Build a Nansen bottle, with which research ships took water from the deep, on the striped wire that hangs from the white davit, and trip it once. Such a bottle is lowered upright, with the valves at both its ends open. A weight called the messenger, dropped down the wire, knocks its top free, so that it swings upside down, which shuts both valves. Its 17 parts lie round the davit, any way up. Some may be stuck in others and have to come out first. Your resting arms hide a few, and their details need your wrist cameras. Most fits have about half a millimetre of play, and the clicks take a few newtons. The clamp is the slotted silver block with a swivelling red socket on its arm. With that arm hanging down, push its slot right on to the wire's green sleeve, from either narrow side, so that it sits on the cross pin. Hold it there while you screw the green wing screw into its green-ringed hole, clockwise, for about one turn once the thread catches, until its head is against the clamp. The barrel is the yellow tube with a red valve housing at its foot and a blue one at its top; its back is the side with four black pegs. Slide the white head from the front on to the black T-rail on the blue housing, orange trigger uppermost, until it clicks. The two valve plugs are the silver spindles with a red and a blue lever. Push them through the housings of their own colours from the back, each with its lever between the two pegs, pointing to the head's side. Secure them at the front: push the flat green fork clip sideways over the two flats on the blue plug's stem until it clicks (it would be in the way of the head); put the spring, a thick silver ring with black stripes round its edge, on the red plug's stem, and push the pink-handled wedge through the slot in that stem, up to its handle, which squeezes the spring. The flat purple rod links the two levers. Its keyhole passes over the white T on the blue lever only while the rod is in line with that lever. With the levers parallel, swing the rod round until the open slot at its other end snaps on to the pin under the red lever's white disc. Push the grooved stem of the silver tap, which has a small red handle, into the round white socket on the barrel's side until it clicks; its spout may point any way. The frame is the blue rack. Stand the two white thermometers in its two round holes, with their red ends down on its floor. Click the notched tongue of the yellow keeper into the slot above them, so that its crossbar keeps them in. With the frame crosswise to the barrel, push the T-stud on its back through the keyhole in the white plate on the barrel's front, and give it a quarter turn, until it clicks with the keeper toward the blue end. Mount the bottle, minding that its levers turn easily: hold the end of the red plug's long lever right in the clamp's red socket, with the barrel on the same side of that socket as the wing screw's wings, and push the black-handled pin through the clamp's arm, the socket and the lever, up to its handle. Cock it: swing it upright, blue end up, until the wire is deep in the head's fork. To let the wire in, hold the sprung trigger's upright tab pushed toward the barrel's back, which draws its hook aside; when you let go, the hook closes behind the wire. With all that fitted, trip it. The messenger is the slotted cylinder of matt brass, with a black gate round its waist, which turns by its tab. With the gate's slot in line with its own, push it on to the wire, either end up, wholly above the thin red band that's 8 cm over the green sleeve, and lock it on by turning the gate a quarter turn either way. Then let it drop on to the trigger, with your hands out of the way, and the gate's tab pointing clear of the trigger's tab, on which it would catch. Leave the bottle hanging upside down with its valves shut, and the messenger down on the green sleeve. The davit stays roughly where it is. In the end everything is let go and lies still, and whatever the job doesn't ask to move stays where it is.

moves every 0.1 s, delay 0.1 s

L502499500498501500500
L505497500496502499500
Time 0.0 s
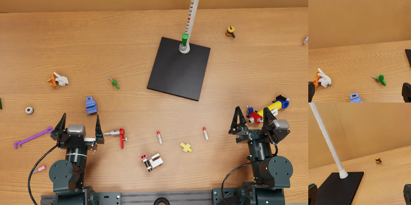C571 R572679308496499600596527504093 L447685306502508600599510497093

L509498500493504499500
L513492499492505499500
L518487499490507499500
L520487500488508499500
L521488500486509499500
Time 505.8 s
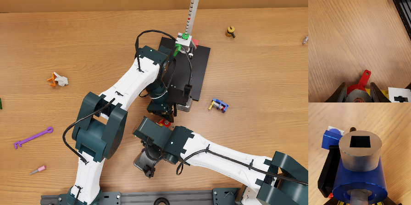C571 R500713288474595518422469554028 L518708307541576450460466415026

L509492500503504495490
L509494499503505495490
L508495500503504495490
L505497502503503496490
L501498505503501496490
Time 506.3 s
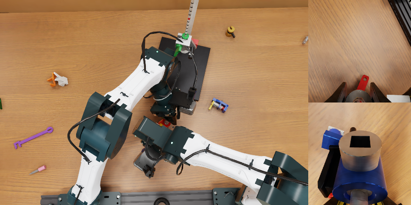C571 R500713288474595518422469554028 L520708305539576448457465417026

L500498505503501496490
L500497505503501496490
L501497505503501496490
L501497504503500496490
L501497504503500496490
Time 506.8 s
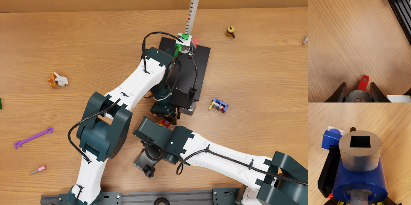C571 R499713288474595518422469554028 L520708305539576448456466417026

L501497504502500496490
L501497503502500497490
L501497504503500496490
L501497504503500496490
L501497503502500497490
L501497503502500497490
L501497504502500496490
L501497504503500496490
L501497504503500496490
L501497504502500496490
L501497503502500497490
L501497504502500496490
L501497504503500496490
L501497504503500496490
L501497504502500496490
L501497503502500497490
L501497504502500496490
L501497504503500496490
L501497504503500496490
L501497503502500496490
L501497503502500497490
R501502500 L501497503502500497490
R501503499 L501497504503500496490
R501503499 L501497504503500496490
R502503499 L501497504502500497490
R502504498 L501497503502500497490
R502504498 L501497504503500496490
R502504499 L501497504503500496490
R503504498 L501497504502500497490
R503504498 L500497503502500497490
R503504498 L501497504503500496490
R503504498 L501497504503500496490
R503504498 L501497504502500497490
R503504498 L501497503502500497490
R503504498 L501497504503500496490
R503504498 L501497504503500496490
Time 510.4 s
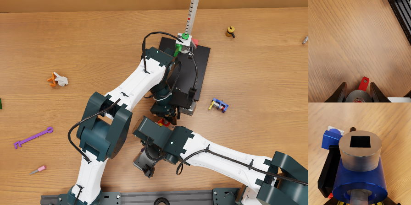C571 R499713289474595518422468554028 L520708305539576448456466417026

R503503498 L501497504502500497490
R503503498 L500497503502500497490
R503503498 L501497504503500496490
R502502498 L501497504503500496490
R502502499 L501497504502500496490
R502502499 L501497503502500497490
R502502499 L501497503502500496490
R502502499 L501497504503500496490
R502502499 L501497504503500496490
R502502499 L501497503502500497490
R501501499 L501497503502500497490
L501497504502500496490
R501502499 L501497504503500496490
R501503498499500499490 L501497504503500496490
R501503498 L501497504502500496490
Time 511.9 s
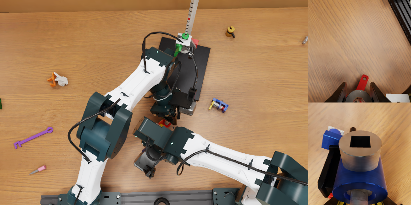C571 R500714288474595518422469554028 L520708305539576448456466417026

R501502499 L501497503502500497490
R501502499 L501497504502500496490
L501497504503500496490
L501497504503500496490
L501497503502500496490
L501497503502500497490
L501497503502500497490
L501497504503500496490
L501497504503500496490
L501497504502500497490
L501497503502500497490
L501497504503500496490
L501497504503500496490
L501497504502500497490
L500497503502500497490
L501497504503500496490
L501497504503500496490
L501497504502500496490
L501497503502500497490
L501497504502500496490
L501497504503500496490
L501497504503500496490
L501497503502500497490
L501497503502500497490
L501500504502500497490
L501503504501500497490
L501504504501499497490
L501505505501499497490
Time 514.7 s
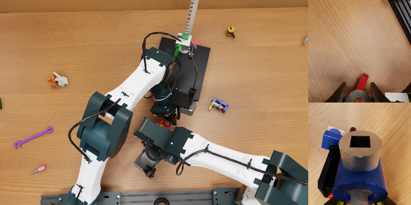C571 R500715288475595517421470554028 L520709305539576447456465417026

L501505505501499496490
L500505505501499497490
L499504504501499497490
L499501504501499497490
L499500504502499496490
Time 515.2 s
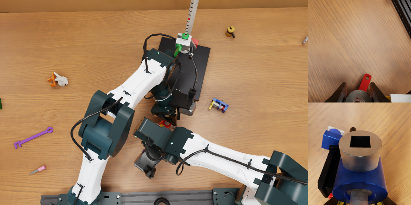C571 R500715288475595517421470554028 L520711306539576447456465417026

L499500504502499496490
L499499504501499497490
L500497505502499496490
L500497506502499496490
L500497506502499496490
L500497506502499496490
L500497506502499496490
L500497506502499496490
L500497506502499496490
L500497506502499496490
L500497505502499496490
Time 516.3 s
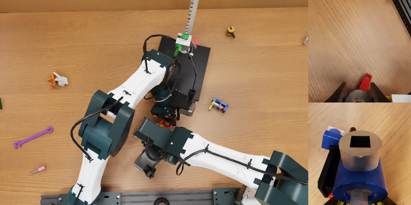C571 R500715288475595517421470554028 L520712306539576448456465417026

L501497503501499497490
L501496500
L502495499
L502496499
L502496500
L502495499
L502495499
L502496500
L502496500
L502496500
L502495500
L502495499
L502496500
L501496500
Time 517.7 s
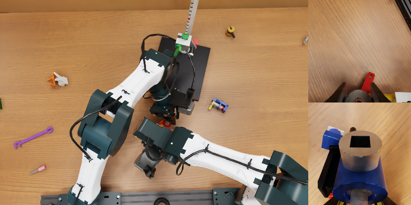C571 R500715288475595517421470554028 L520712307540575448456466417026

L500498499
L500500499
hold
L500497500
L500497500
L500497500
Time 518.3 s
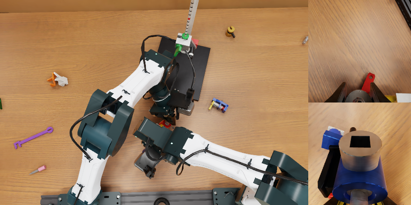C571 R500715288475595517421470554028 L520713306541575448456466417026

L500497500
L500497500
L500497500
L500497500
L499497500
L499497500
L499497501
L499497501
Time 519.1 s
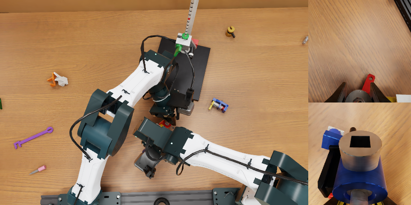C571 R500715288475595517421470554028 L520713306542574448456466417026

L499497501
L499497501
L499497501
L499497501
L499497501
L499498501
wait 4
L499502500
L498504500
L498503500
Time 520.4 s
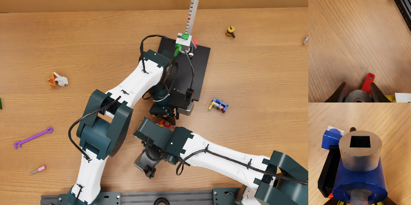C571 R500715288475595517421470554028 L519713306542575448456467417026

L499502500
L499502500
L499502500
L499502500
L499502500
L499502500
L499502500
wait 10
L498504500499499501490
L497506500
L497506499
L497506499
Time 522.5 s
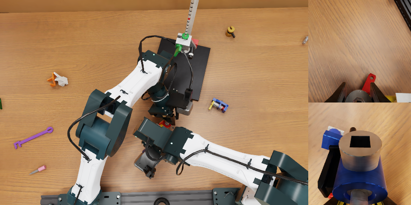C571 R500715288475595517421470554028 L519713306544573448457467416026

L498505499
L498505499
L498505499
L497505499
L498505499
L498505499
L498505499
L498505499
L498505499
R501500501 L499501501501501501490
R502500501 L501497503
R502500502 L502494504501500500490
R503500502501500499490 L503492506502500499490
R503500501 L504492504503501500490
R502500502 L505492502503501502490
R502500501 L506491502503501502490
L506490502503501501490
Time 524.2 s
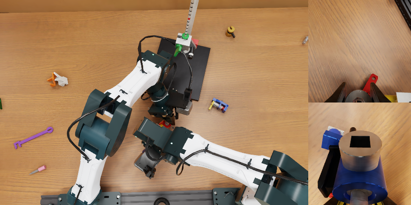C571 R500715288475595517421470554028 L519713307543575449457468416026

R501500501500500500490 L506491502
L506492501501500500490
R501500500 L506492501
L506493501
L506493501
L506493501
L506493501
L506493501
L506493501
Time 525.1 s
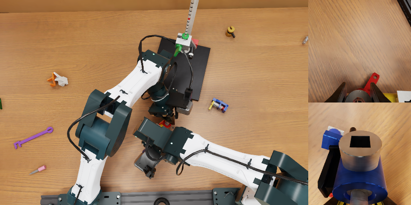C571 R500715288475595517421470554028 L519713307542576450457468416026

L506493499
L506494498
L505495498
L506494498
L506494498
L506494498
L506494498
L506494498
L505495499
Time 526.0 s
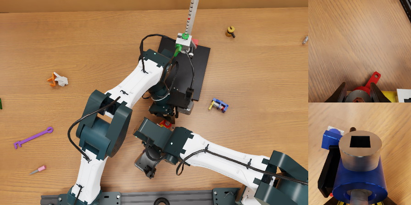C571 R500715288476595517421470554028 L519712307540577450457468415026

L504495499
L503496499
L503496499
L503496499
L503496499
L503496499
L503496499
L503497500
L502497500
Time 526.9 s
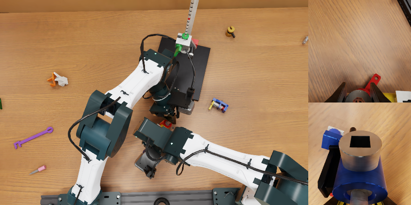C571 R500715288476595517421470554028 L520712307542576450457468416026

L501498500
hold
hold
L500501499500501502490
L499502498501501504490
L499503499501501503490
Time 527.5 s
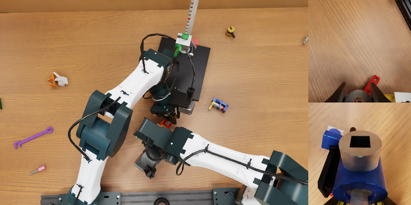C571 R500715288476595517421470554028 L521711307542575449457467416026

L498504500501501503490
L497503501502501503490
L497503501502501503490
L497504502502501503490
L497503502501501503490
L497503502
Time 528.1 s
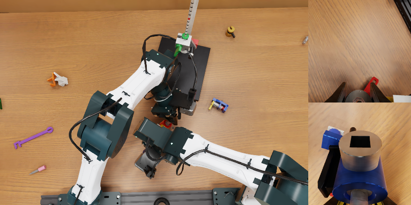C571 R500715288476595517421470554028 L521711306541576449457467416026

L497504502
L496505501
L496506501
L497505501
L497505501
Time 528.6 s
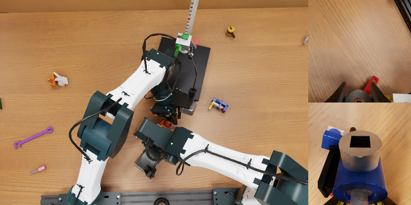C571 R500715288476595517421470554028 L521711307540576449457467416026

L497505501
L497505501
L498505501
L497505501
L498504500
L498504500
L498504500
L498504500
L498504500
L499504500
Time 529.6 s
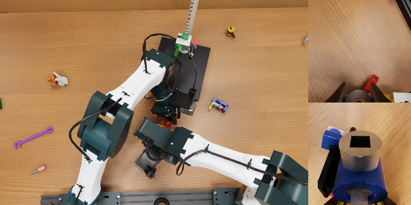C571 R500715288476595517421470554028 L520711307539577450457467416026

L499503500
L499503500
L499503500
L499505499501501501490
L498506499502502503490
L498506499501502502490
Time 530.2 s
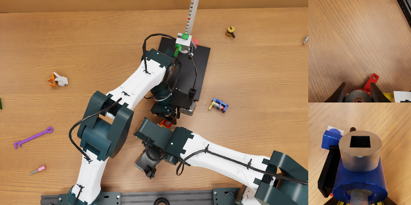C571 R500715288476595517421470554028 L520712307538578450457468416026

L499505499
L499504499
L500504499
L500504499
L500504499
L500504499
L500504499
L500504499
L500504499
L499503499
L499502499
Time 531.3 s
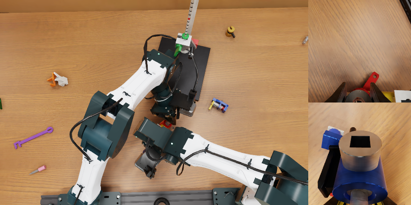C571 R500715288476595517421470554028 L520712307537579450456467416026

L499502499
hold
hold
L499502499
L499501499
L499501499
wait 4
L499503500
L499504501499499501490
L499504501
L499502501
hold
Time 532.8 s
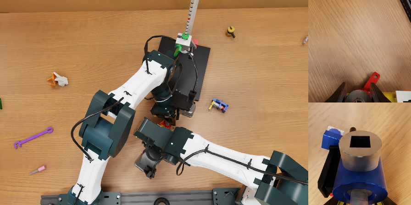C571 R500715288475595517421470554028 L520713306536578449456466417026

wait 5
L498503501499499499490
L496505501497499498490
L496506500497499498490
L494508500496499498490
L492510500495500498490
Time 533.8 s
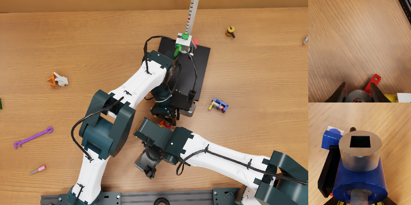C571 R500715288475595517421470554028 L520714306539576448456466417026

L492510500495500499490
L492510501497500500490
L492509500
L491509500499501503490
L490509501499501504490
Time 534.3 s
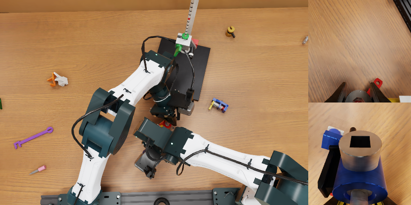C571 R500715288475595516421470554028 L521714306543573446455465417026

L491509501499501504490
L491509501499501504490
L491509501500501504490
L491509501500501504490
R500499501 L496503503501501502490
R500497501500500501490 L500499504503501500490
R500496500 L504495506504501499490
R499495500 L506492506505501498490
R499495500501500502490 L508489507505500498490
R499495500 L509487508506500497490
R499496500 L508487507505500497490
L506487505504500498490
R500501499 L505487503502500499490
L505487503
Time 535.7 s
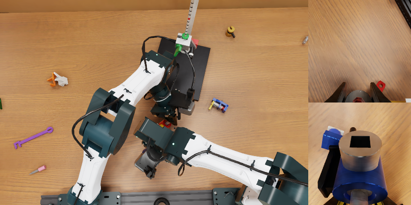C571 R500714288474595517422469554028 L521714307543573447455467417026

R501502499499500500490 L505487502501499500490
R501502499 L504487501
R500503499 L504487501
R500503498 L504488502501498500490
R500504498499500499490 L504490501
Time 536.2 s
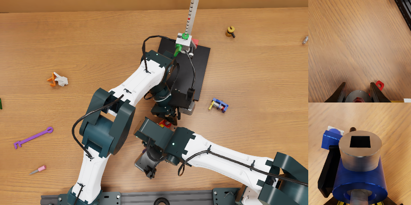C571 R500714288474595518422469554028 L521714307543573447457465417026

R501505498 L504490501500498500490
R501506499 L504490501
R501505499 L504490501
R501505498 L504490501
R501505499 L504490501
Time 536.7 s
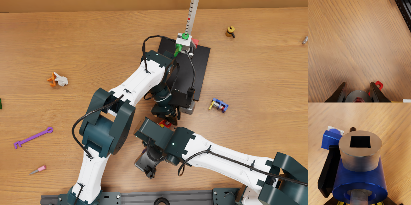C571 R500714288474595518422469554028 L521714307542573447459464417026

R501505499 L504490501
R501505499 L504491501
R501505498 L503493501
R500505498 L502493502
R501505498 L502493502
R501505499 L502493502
R501505499 L502494501
R501505498 L502494501
R501505498 L501494501
R501505499 L502494501
R501505499 L502494501
R501505498 L502494501
R501505498 L502494501
R501505499 L502494501
R501505499 L501494501
R501505498 L501494501
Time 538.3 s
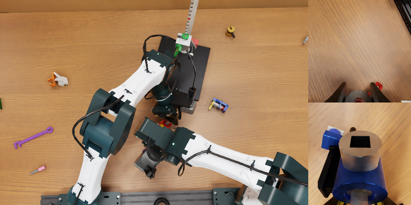C571 R500714288474595518422469554028 L522713307543574447459464416026

R501505498 L501495501
R501505498 L501495501
R501505498 L501495500
R501505499 L501495500
R501505499 L501495500
R501505499 L501495500
R501505498 L501493501501500500490
R501505498 L501491501502500500490
R501505498 L501493502
R501505499 L500496501
R501505499
R501505499
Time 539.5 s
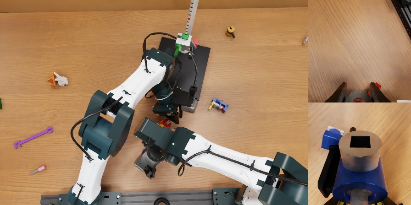C571 R500714288474595518422468554028 L522710307543574448458465416026

R501505498
R501505498
R501505498
R501505499
R502505499
R502504499
R502504498
R501504498
R501504498
R501504498
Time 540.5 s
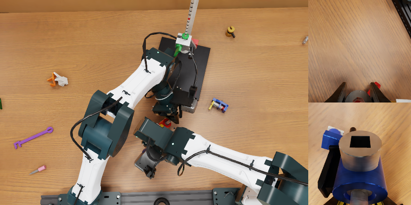C571 R500714288474595518422469554028 L522710307542575449459466416026

R501504498
R502504498
R502504499
R502503499
R501503498
R501503498
R501503498
R501503498
R502503498
R502503499
R502503498
R501503498 L497501501
R501503498 L494502501500501500490
R501503498 L492502502
R501503498 L492503502
R502503498 L493503502
R502503499 L494502502
R502502499 L494502502
R501502499 L494502502
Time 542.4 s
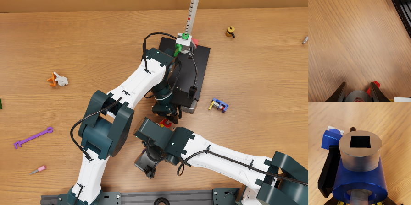C571 R500714288474595518422469554028 L522710307542575448458466416026

R501503498 L494502502
R501502498 L494502502
R501502499 L495502502
R501502499 L497502500
R501502499 L498502499
R501502498 L499502499
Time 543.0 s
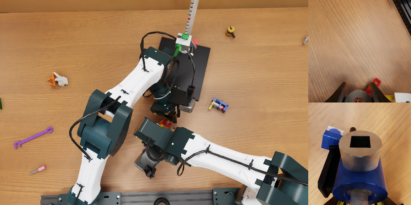C571 R500714288475595518422469554028 L520710308542575449458466416026

R501502498 L499502499
R501502499 L499502499
R501502499 L499502499
R501502499 L499502499
R501502498 L499502499
R501502498 L499502499
R501502498
R501502498
R501502498
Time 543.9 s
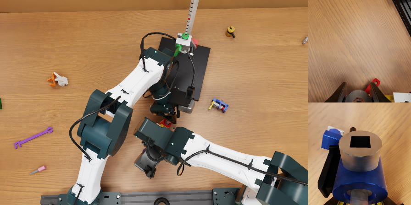C571 R500715288475595518422469554028 L520711307542574448458465416026

R501501498
R501501498
R500501498
R500501498
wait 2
L500502500
L500505500499500499490
L501504500
L501503501
L502503501
L502503501
L502503500
L502503500
L502502500
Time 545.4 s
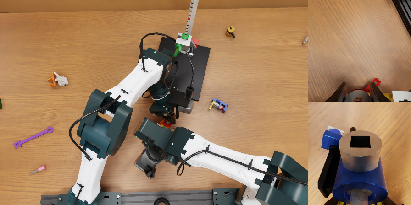C571 R500715288475595518422469554028 L519711307542574447457465417026

L502502500
L502502501
L502502501
L503502501
L503502501
L503502501
L503502501
L503502501
L502502500
L502502500
L502501500
L502501500
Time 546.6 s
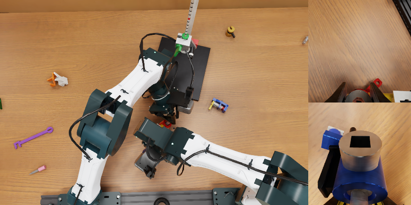C571 R500715288475595518422469554028 L520711307542574448457465417026

L502501500
L502501500
L502501500
L502501500
L502501500
L502501500
L501503499
L501505499
L500505498
L499505497
L499504497
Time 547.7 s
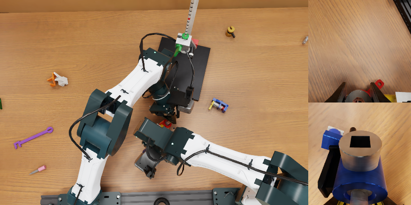C571 R500715288475595518422469554028 L520712307543574448457466416026

L499504497
L499504497
L499504497
L499504497
L499504497
L499504497
L499503498
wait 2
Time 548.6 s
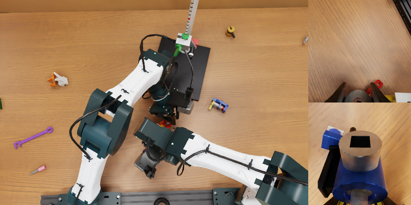C571 R500715288475595517422469554028 L520712307542574447457465417026

hold
L499502499
L499504499
L499504499
L499502500
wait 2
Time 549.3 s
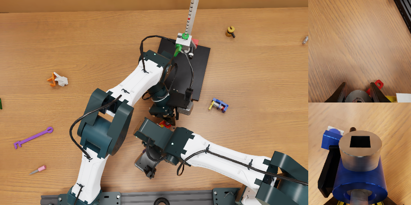C571 R500715288475595517422469554028 L520713306542574447457465417026

hold
L498503500
L497506500
L496505500
L495506500
L494509499
L493510499
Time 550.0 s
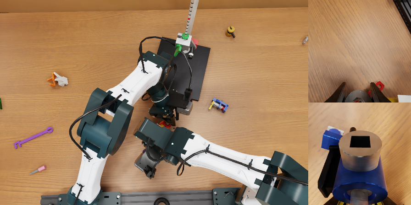C571 R500715288475595517422469554028 L520714306545572447457465417026

L491509500501501503490
L490509500501502504490
L490509500502502505490
L490509500502502505490
L490509500502502506490
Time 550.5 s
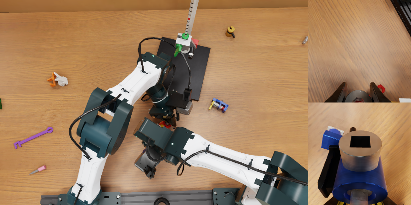C571 R500715288475595517422469554028 L520714306547570447457465417026

L490509500502502506490
L490509500502502506490
L490509500502502506490
L490509500502502506490
L490509500502502506490
L491508500502502505490
R500500501 L496503502502501503490
L499499503502501502490
R500499501500501501490 L502496504502500501490
L505494505503500499490
L507492506503500499490
L506492506503500499490
L505493504503501501490
L504494501503503503490
L504494501503503503490
L505495501502502503490
L506494501502502502490
L507493501502502502490
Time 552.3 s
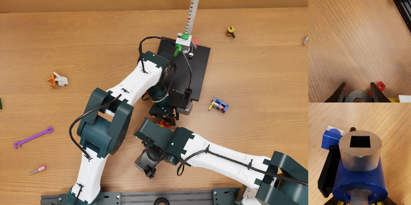C571 R500715288475595518422469554028 L520714306544572447457465417026

R500500499 L507493501502502501490
L507492501
R501500499500499499490 L507492501502502501490
L508491501502502501490
L508491501
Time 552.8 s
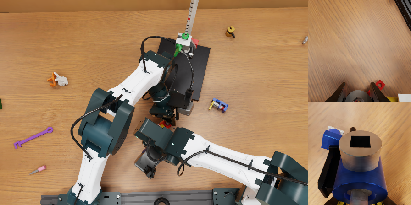C571 R500715288474595518422469555028 L520714306541574447456465417026

L508491501
L508491501
L508491501
L508491501
L508493500
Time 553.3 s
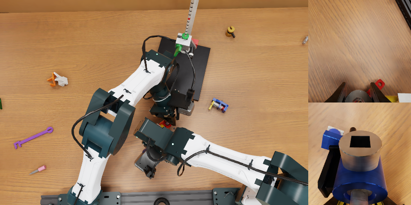C571 R500715288474595518422469555028 L520713306540575447455466417026

L505495500
L503496500
L502497501
L502497500
L502497500
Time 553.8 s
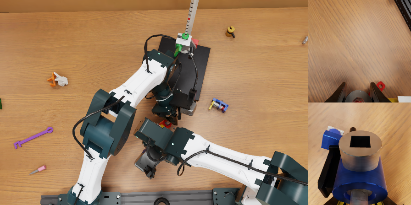C571 R500715288474595518422469554028 L521713306540575447455466417026

L502497500
L502497500
L502497500
L502497500
L502497500
L502497500
L502497500
L502498500
L501498500
hold
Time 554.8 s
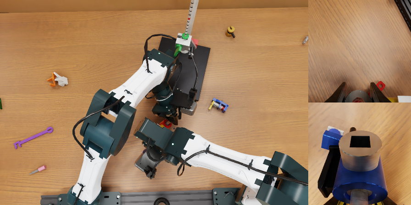C571 R500715288475595517422469554028 L522712306540575447455466417026

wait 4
L499498500499498497490
L497497500499496496490
L495497499498495495490
L493497498497494495490
L493494501498494495490
L494492502499495495490
